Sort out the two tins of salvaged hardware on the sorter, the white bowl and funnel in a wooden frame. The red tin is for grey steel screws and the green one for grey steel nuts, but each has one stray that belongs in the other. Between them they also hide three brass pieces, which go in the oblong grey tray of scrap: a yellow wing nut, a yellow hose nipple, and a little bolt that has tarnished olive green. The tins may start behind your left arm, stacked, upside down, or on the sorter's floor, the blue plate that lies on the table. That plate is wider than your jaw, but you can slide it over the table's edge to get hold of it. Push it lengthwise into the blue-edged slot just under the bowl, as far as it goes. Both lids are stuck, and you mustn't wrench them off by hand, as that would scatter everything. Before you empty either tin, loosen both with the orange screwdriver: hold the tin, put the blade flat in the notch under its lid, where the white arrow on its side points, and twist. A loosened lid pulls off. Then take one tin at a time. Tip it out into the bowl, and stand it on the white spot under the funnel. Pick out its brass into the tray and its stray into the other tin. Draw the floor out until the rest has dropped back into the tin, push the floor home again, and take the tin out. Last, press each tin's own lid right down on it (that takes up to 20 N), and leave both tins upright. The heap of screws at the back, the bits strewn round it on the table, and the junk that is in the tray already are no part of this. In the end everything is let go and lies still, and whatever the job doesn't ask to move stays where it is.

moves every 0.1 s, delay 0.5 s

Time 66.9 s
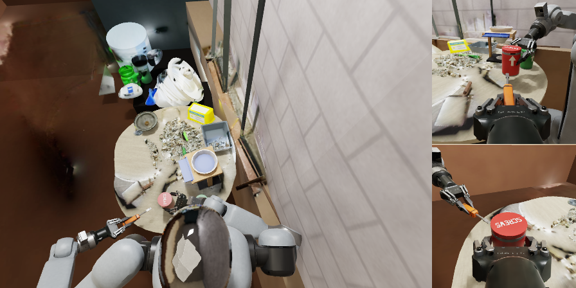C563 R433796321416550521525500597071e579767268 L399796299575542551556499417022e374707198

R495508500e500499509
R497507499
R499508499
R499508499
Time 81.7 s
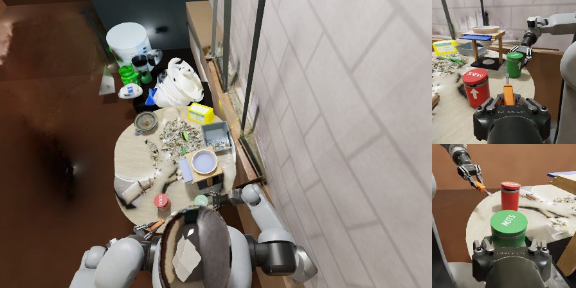C563 R478808319414550496496500600071e586763244 L431797293572544554560499420022e390706184

R500496500499517500490 L533498506
R499497500500515501490 L528497506
R499497501500511501490 L521498504e498502502
R500497500500509501490 L517498503e496501503
R500497501501509501490 L515500501
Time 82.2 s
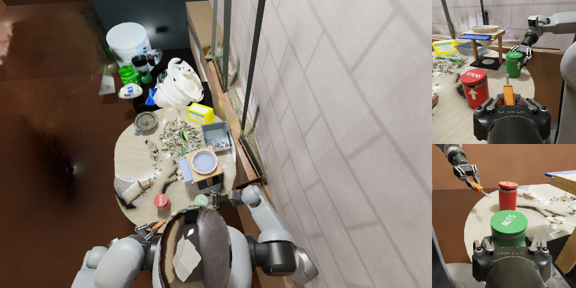C563 R479808320414551502502500600071e586762241 L434797294572544554560499420022e391706183

R499497500500508501490 L513499501500502500490
R499497501500506501490 L510499502
R499497502500505500490 L509499502
R499497502500505500490 L508499502
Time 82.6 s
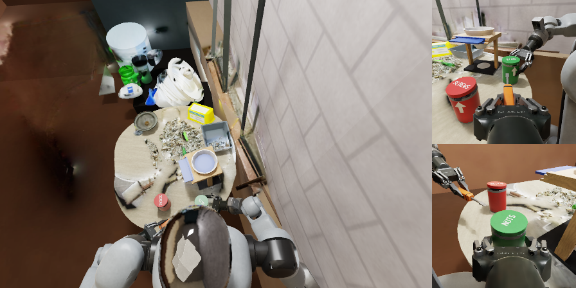C563 R479808320416551519522500598071e584759228 L444797296572543554560499420022e392708183

R499497502501504501490 L506499502
R500497502501510501490 L503500501
R501497503501517501490
R499499500499516501490
